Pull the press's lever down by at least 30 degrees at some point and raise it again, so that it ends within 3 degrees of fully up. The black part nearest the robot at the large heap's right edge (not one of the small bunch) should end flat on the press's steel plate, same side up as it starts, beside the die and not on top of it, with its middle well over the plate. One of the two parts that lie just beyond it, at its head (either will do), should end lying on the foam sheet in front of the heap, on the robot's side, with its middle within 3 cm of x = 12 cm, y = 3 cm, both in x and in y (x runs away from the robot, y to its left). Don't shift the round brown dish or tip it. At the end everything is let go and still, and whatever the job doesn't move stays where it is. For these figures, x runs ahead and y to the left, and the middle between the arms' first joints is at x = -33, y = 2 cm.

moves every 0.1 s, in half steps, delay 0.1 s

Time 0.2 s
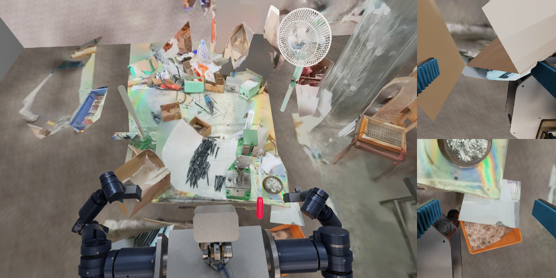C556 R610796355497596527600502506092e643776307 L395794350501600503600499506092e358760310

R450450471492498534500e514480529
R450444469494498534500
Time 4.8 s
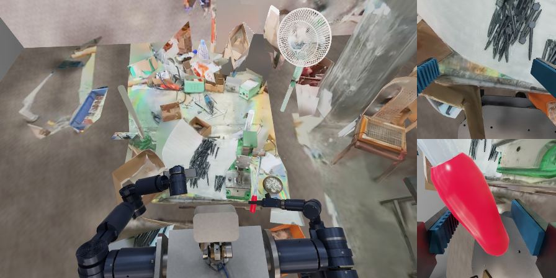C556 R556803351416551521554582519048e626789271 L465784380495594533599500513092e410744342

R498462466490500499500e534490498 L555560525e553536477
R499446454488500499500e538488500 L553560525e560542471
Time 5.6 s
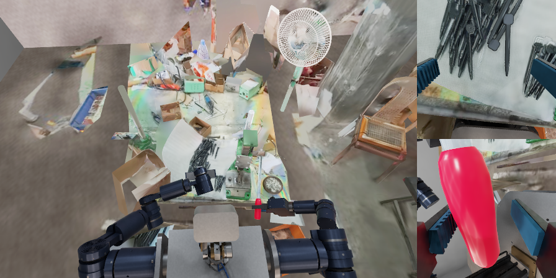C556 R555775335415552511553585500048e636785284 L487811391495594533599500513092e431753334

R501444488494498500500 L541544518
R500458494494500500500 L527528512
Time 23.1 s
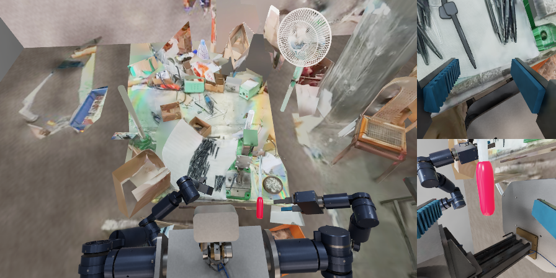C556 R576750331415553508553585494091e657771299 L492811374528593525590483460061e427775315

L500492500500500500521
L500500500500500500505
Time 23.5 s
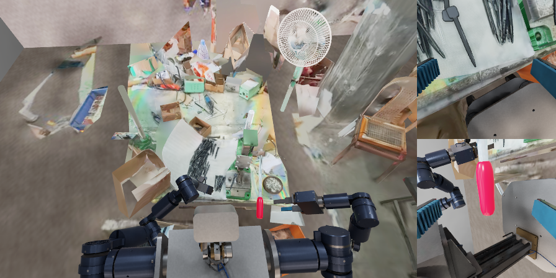C556 R576750331415553508553585494091e657771299 L492808374529593525590483460091e428774316

L500512508502492504460
L499522514502484508460
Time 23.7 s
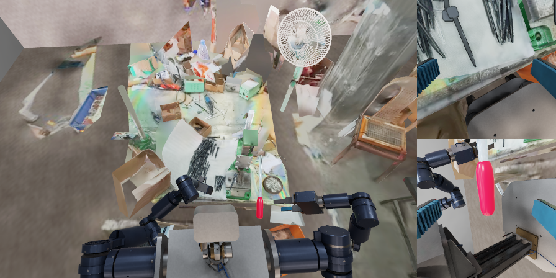C556 R576750331415553508553585494091e657771299 L492809374528593525591483461083e428774316

L499530518503476510460
L501534522503472512476
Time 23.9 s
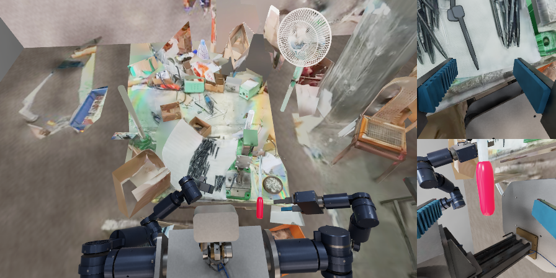C556 R576750331415553508553585494091e657771299 L492811376523593528594487468049e430774315

L501536522503474512490
L499534524503474512500
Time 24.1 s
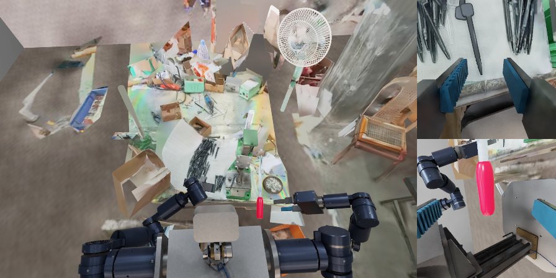C556 R576750331415553508553585494091e657771299 L492815378515594531597491478034e433773315

L499536522503474512500
L501536522503474512500
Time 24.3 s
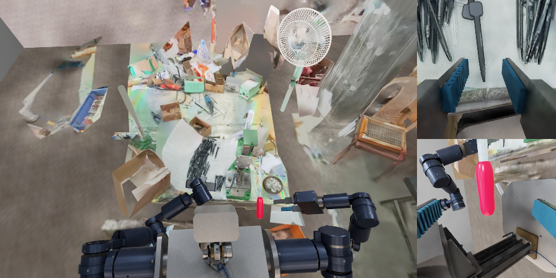C556 R576750331415553508553585494091e657771299 L491820380508594532599496488033e436772315

L501538518502486506500
L501540516
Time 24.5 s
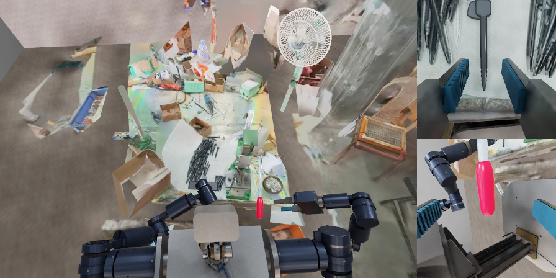C556 R576750331415553508553585494091e657771299 L492824382502594534600500496033e439770315

L499530512
L500514506
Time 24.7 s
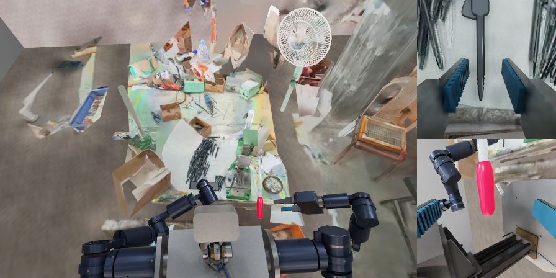C556 R576750331415553508553585494091e657771299 L492828384501594534600500497033e439770315

L500504502
hold
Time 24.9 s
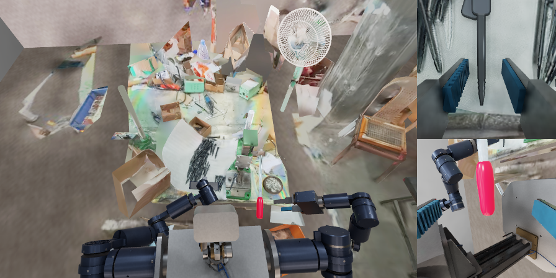C556 R576750331415553508553585494091e657771299 L492829384501594534600500497033e439770315

hold
hold
L498502502500500500486
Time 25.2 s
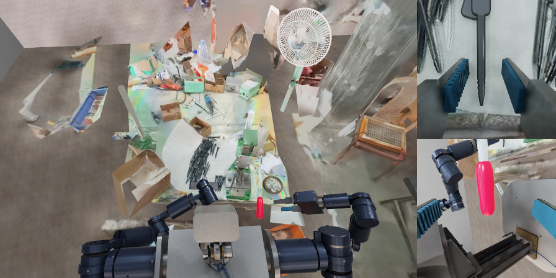C556 R576750331415553508553585494091e657771299 L492829384501594534600500497033e439770315

L498502504500500500486
L496502502500500500495
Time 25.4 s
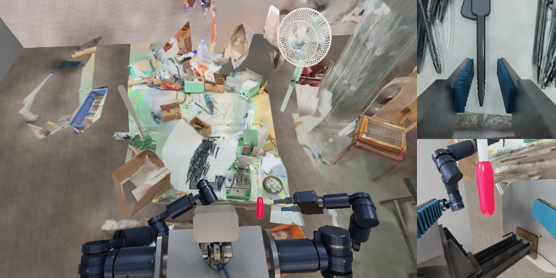C556 R576750331415553508553585494091e657771299 L492829385501594534600500497022e439770315

L496502502
L496504502
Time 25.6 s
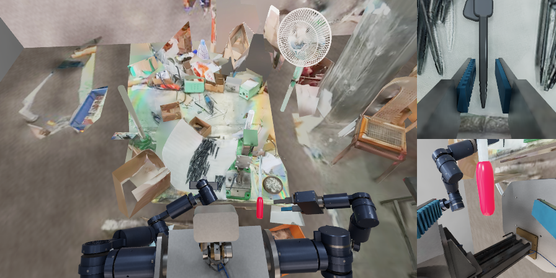C556 R576750331415553508553585494091e657771299 L491829385501594534600500497019e439770315

L496502502
hold
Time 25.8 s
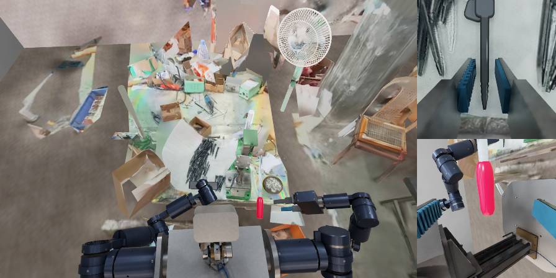C556 R576750331415553508553585494091e657771299 L491829385501594534600500497019e438770315

L500502500
L500504500
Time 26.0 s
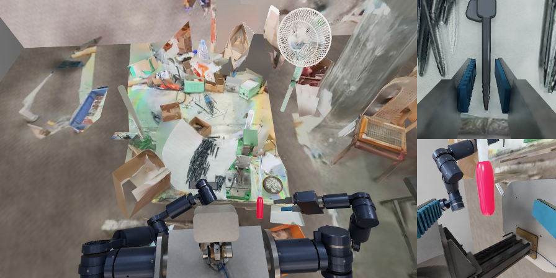C556 R576750331415553508553585494091e657771299 L491829385501594534600500497019e438770315

L500504500
L500504500
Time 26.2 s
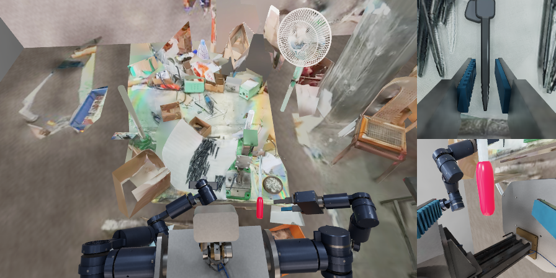C556 R576750331415553508553585494091e657771299 L491830386501594534600500497019e438770315

L500504500
L500504500
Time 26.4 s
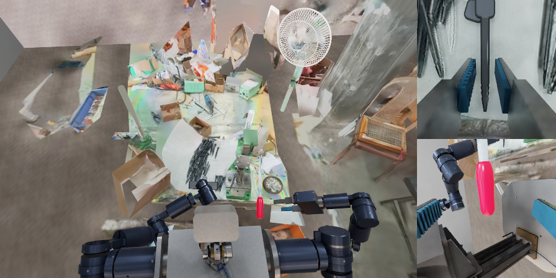C556 R576750331415553508553585494091e657771299 L491830386501594534600500497019e438770315

L500504500
L500504500
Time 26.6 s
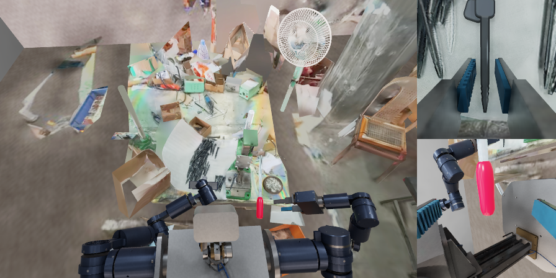C556 R576750331415553508553585494091e657771299 L491830386501594534600500497019e438770315

hold
L500504500
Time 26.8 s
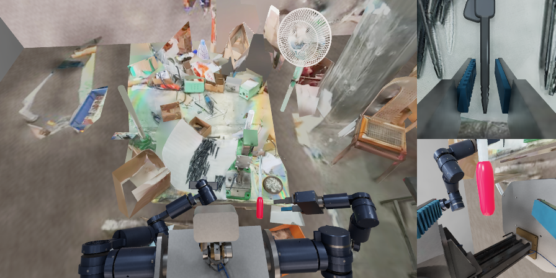C556 R576750331415553508553585494091e657771299 L491830386501594534600500497019e438770315

L500504500
L500504500
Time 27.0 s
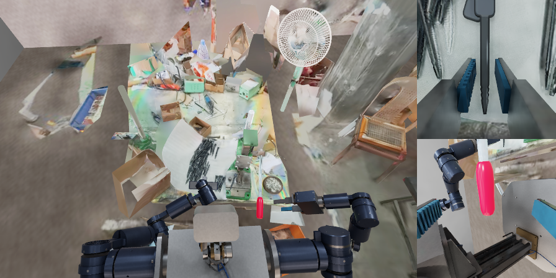C556 R576750331415553508553585494091e657771299 L491831386501594534600500497019e438770315

L500504500
L500500500
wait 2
L500498498
L500496496
hold
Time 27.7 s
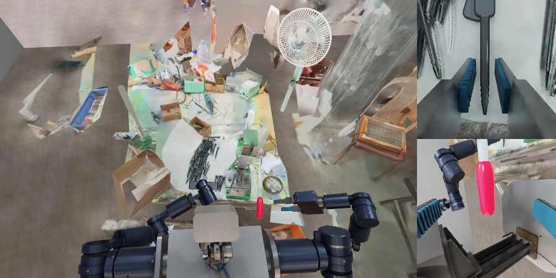C556 R576750331415553508553585494091e657771299 L491831386501594534600500497019e438770315

hold
hold
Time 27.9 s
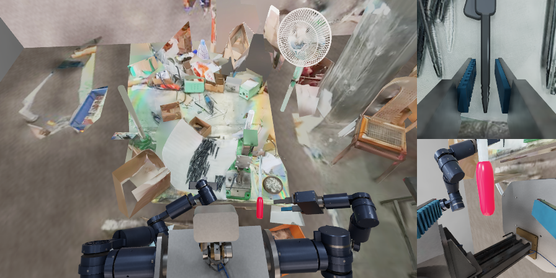C556 R576750331415553508553585494091e657771299 L491831385501594534600500497019e438771315

L498500500500500500488
L500502500500500500488
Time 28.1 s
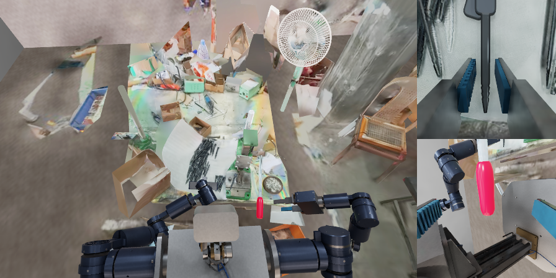C556 R576750331415553508553585494091e657771299 L491831385501594534600500497014e438771315

hold
hold
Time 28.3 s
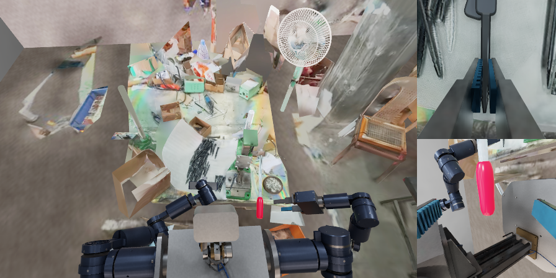C556 R576750331415553508553585494091e657771299 L491831385501594534600500497006e438771315

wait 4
L500494500
L502488500
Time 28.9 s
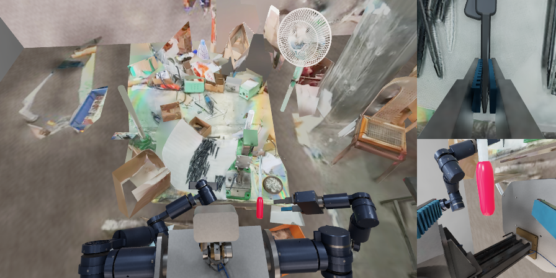C556 R576750331415553508553585494091e657771299 L491831385501594534600500497006e438771315

L506490496
L510494495
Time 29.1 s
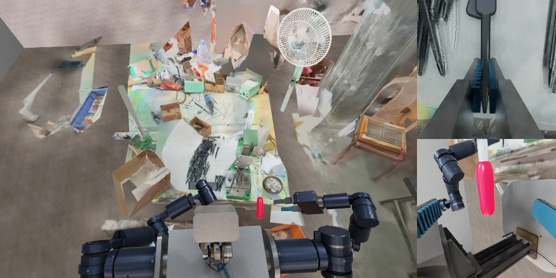C556 R576750331415553508553585494091e657771299 L490830385501594534600500497006e438771315

L510496495
L510494497
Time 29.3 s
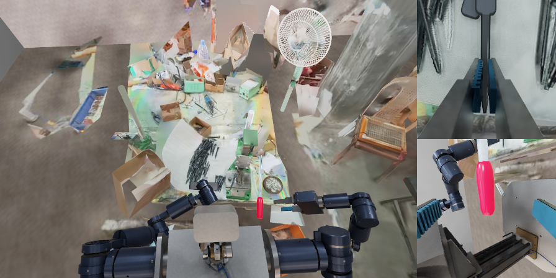C556 R576750331415553508553585494091e657771299 L492829384501594534600500497006e439770315

L506498498
L504500498
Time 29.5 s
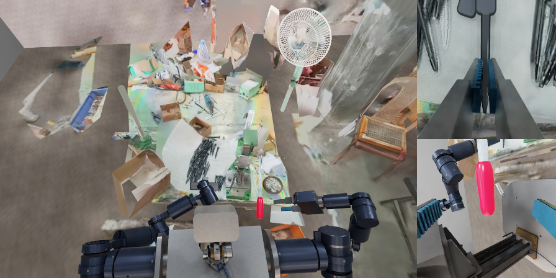C556 R576750331415553508553585494091e657771299 L493829384501594534600500497006e439770315

L506500496
L508502496
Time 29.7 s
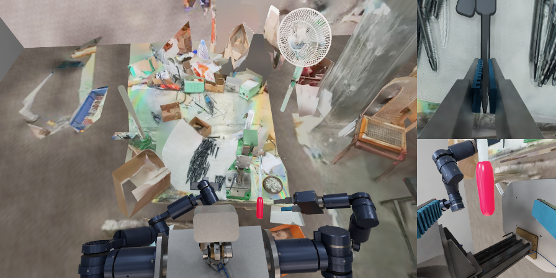C556 R576750331415553508553585494091e657771299 L493829384501594534600500497006e440770315

L506502496
L506500498
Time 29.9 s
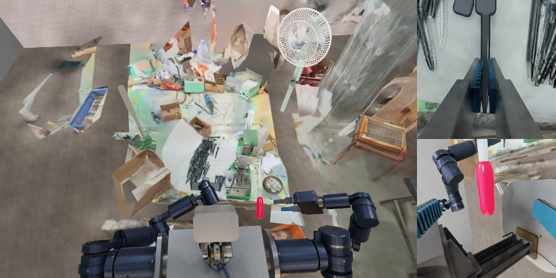C556 R576750331415553508553585494091e657771299 L494829384501594534600500497006e440769315

L506502498
L506502498
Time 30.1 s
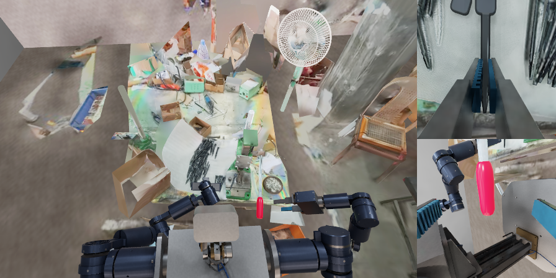C556 R576750331415553508553585494091e657771299 L495829383501594534600500497006e441769315

L504500498
hold
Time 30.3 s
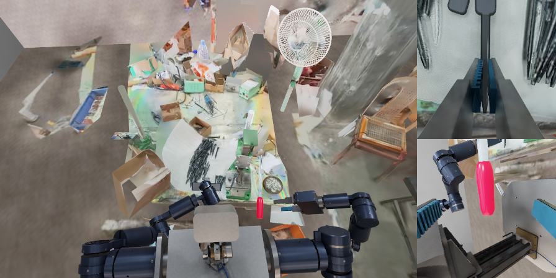C556 R576750331415553508553585494091e657771299 L495829383501594534600500497006e441769315

L502502498
L504504498
L504504498
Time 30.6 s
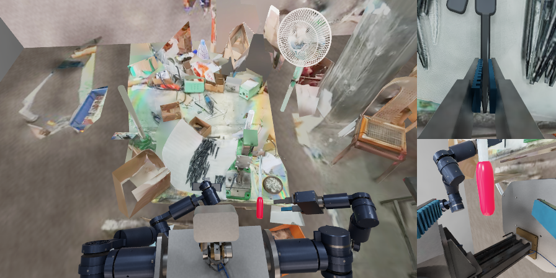C556 R576750331415553508553585494091e657771299 L496829383501594534600500497006e441769315

L504502498
L502502498
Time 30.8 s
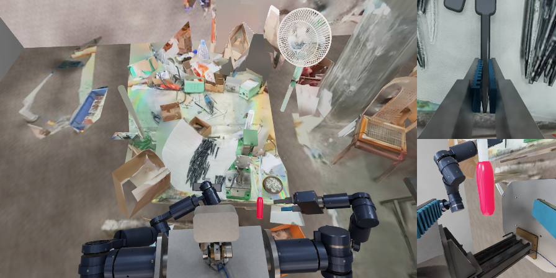C556 R576750331415553508553585494091e657771299 L496830383501594534600500497006e442769314

L502502500
L502504500
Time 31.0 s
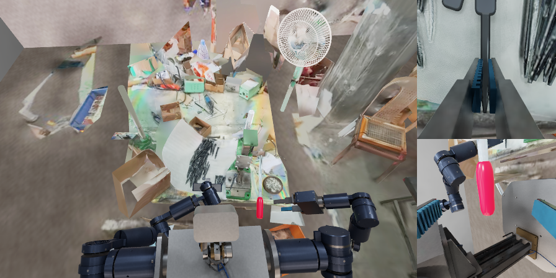C556 R576750331415553508553585494091e657771299 L496830382501594534600500497006e442769314

L500506500
L500504500
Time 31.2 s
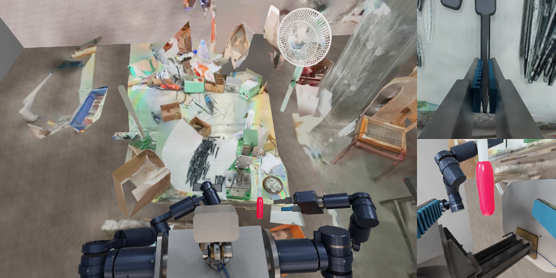C556 R576750331415553508553585494091e657771299 L496830382501594534600500497006e442769314

hold
hold
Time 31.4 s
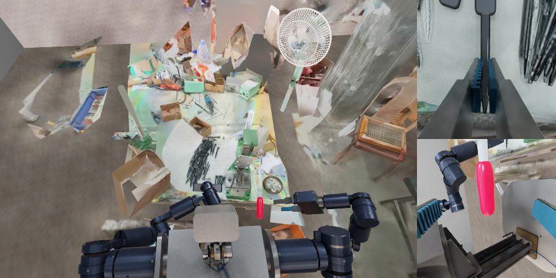C556 R576750331415553508553585494091e657771299 L496831382501594534600500497006e442769314

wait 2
L500498500500500500540
L500498500500500500540
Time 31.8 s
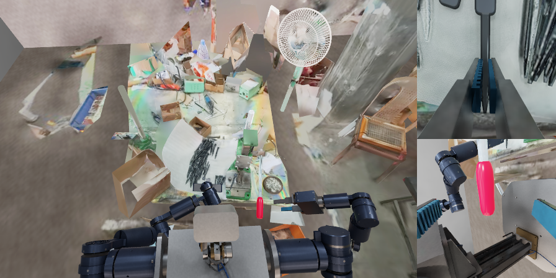C556 R576750331415553508553585494091e657771299 L497831382501594534600500497014e442769314

L500480500500500500532
L500462500500500500511
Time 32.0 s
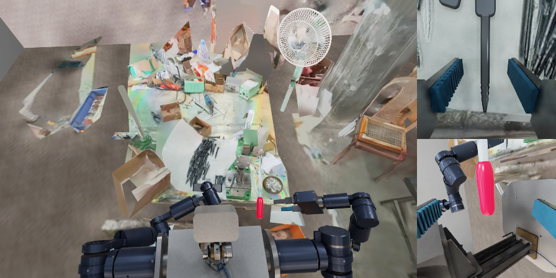C556 R576750331415553508553585494091e657771299 L496830382501594534600500497048e442769314

L494428496
L486402491
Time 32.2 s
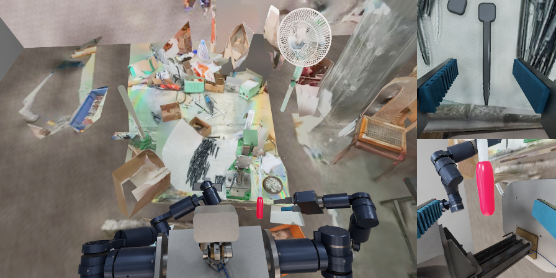C556 R576750331415553508553585494091e657771299 L496825382501594534600500497055e442768315

L484414491
L484432491e493486524
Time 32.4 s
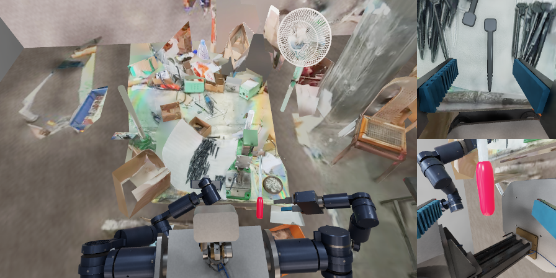C556 R576750331415553508553585494091e657771299 L494815381501594534600500497055e443767316

L490464495e489490519
L496490500
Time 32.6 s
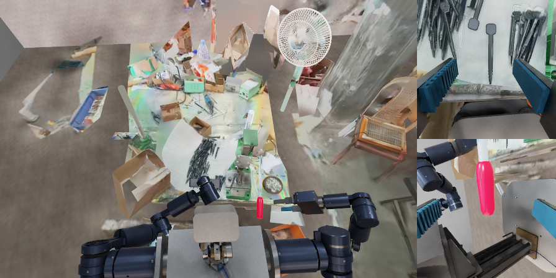C556 R576750331415553508553585494091e657771299 L494808380501594534600500497055e442766318

hold
hold
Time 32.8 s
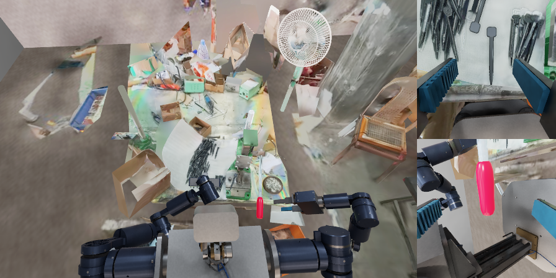C556 R576750331415553508553585494091e657771299 L493807381501594535600500497055e442765319

hold
hold
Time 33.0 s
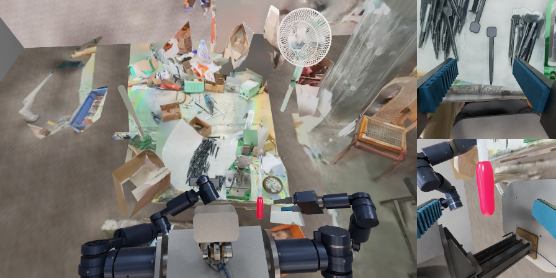C556 R576750331415553508553585494091e657771299 L493807381501594535600500497055e442765319

hold
hold
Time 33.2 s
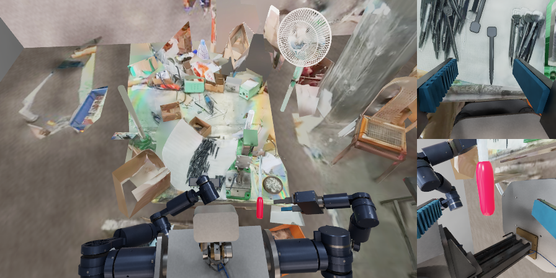C556 R576750331415553508553585494091e657771299 L493807381501594535600500497055e442765319

hold
hold
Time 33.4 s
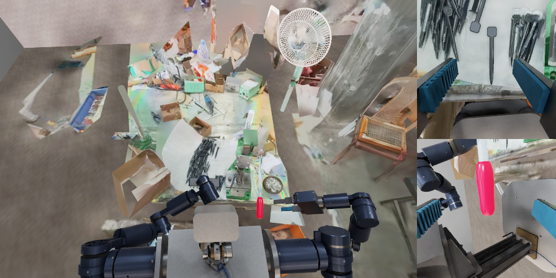C556 R576750331415553508553585494091e657771299 L493807381501594535600500497055e442765319

hold
hold
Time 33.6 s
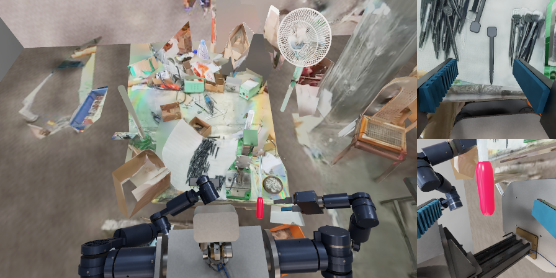C556 R576750331415553508553585494091e657771299 L493807381501594535600500497055e442765319

hold
hold
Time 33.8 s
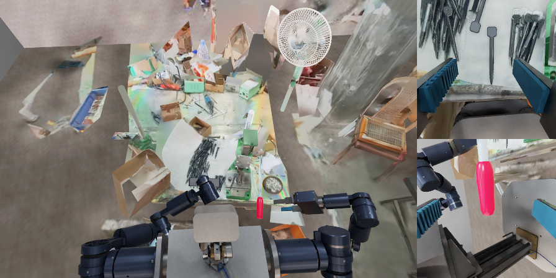C556 R576750331415553508553585494091e657771299 L493807381501594535600500497055e442765319

done
